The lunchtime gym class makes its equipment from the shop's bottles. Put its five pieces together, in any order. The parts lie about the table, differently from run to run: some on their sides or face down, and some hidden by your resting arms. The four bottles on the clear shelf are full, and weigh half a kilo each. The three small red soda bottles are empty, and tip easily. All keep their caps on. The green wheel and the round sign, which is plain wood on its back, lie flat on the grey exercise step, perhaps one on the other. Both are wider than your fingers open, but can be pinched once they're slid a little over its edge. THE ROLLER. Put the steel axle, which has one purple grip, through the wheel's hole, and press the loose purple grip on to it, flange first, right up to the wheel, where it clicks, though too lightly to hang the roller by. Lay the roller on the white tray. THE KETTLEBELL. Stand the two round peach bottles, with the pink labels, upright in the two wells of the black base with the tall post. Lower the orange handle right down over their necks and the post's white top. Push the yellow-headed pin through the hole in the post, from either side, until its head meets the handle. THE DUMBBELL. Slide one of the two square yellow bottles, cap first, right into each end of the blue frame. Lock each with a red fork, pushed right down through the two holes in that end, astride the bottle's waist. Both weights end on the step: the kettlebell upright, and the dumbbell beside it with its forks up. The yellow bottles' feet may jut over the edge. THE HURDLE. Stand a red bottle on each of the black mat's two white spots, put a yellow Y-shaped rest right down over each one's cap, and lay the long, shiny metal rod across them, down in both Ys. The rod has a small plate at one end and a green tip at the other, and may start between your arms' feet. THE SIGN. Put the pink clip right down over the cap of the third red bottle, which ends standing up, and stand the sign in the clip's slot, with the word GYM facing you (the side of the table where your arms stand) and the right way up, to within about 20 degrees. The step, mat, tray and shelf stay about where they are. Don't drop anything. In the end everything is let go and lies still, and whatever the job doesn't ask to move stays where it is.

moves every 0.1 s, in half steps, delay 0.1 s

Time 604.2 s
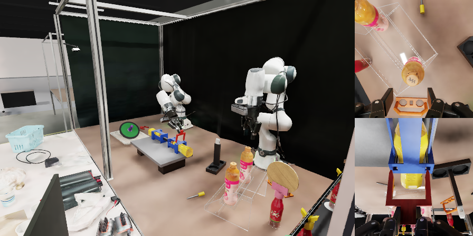C516 R513622581545567441579500561026e487552734 L603600501500600500473500596058e677523596

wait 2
R502502502
R502504502
R502506502
R502508502502498502490
R502508502
R502508502
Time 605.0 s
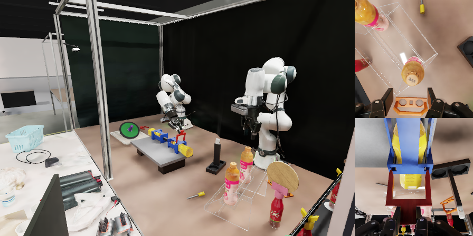C516 R513622581545568442579500561026e487552734 L603600501500600500472500596058e677523596

R500508500
R500508500
R498510500
R498510500
R498510500
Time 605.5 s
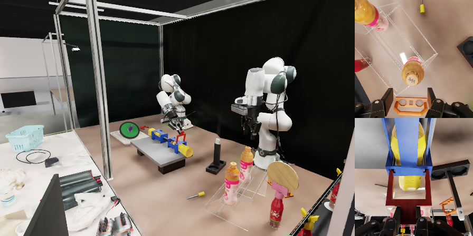C516 R514624581545568442579499561026e487552733 L603600501500600500472500596058e677523596

R498508500
R500508498
R502508496
R504508494
R506510492
R505510490
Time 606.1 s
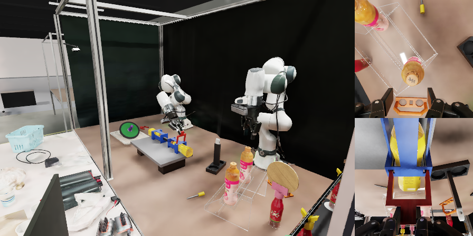C516 R514624581545568442579499561026e487553733 L603600501500600500472500596058e677523596

R503508490
R502506492
R502506496496500500490
R500508498494500498490
R500508498492500496490
R498508500492498496490
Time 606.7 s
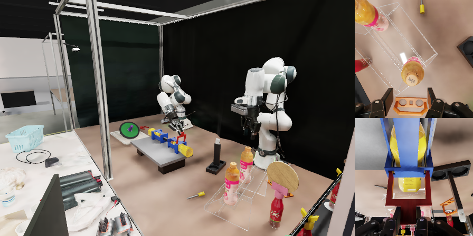C516 R514625580545568442579499561026e487553732 L602600501500600500472500596058e677523596

R498508504490498495490
R498508506490498497490
R498508506492498498490
R498508506494498500490
R498508508494498500490
